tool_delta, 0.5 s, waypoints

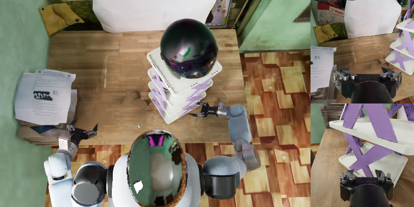R 246 1431 455, -81 53 25, 29 0 96, 72. L -326 1153 300, 19 59 78, 97 1 -24, 103. Camera 1493, 1 95 32, 100 -1 0

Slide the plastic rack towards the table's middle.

R505449514505503496499
